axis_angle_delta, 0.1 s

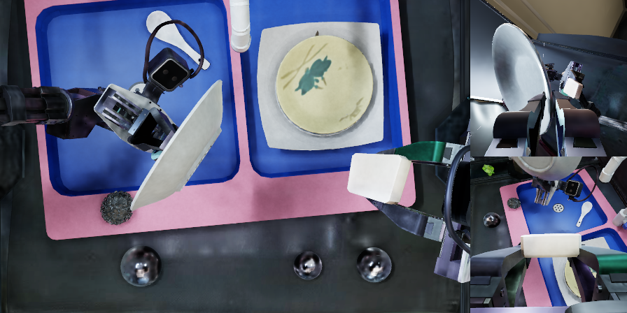R -28 -156 361, 19 74 -64, 97 -24 1, 35. L 0 58 280, -31 -63 72, -44 -58 -69, 5. Camera -2 0 859, -1 -1 -100, 0 -100 1

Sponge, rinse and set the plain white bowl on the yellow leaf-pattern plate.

right rotation: -0.96 0.27 0.11 0.1; gripper: 0.0
left position: 0.6 0.2 -0.7; rotation: 0.31 -0.73 0.61 9.8; gripper: 0.0
